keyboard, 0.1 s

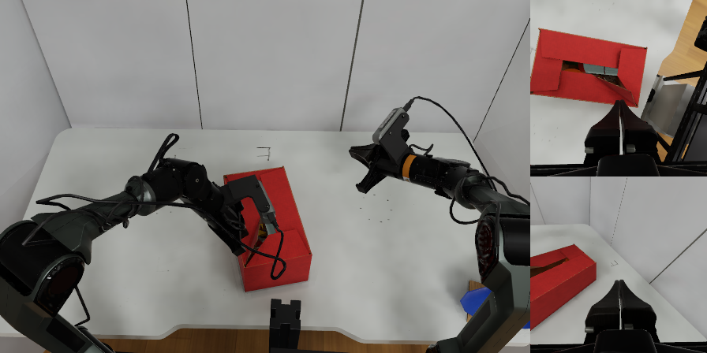R 195 758 658, -64 43 64, 62 -21 75, 0. L -46 800 486, 39 92 10, 36 -5 -93, 0. Camera 980, 0 79 62, 100 0 0

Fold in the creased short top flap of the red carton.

L> d1 f1
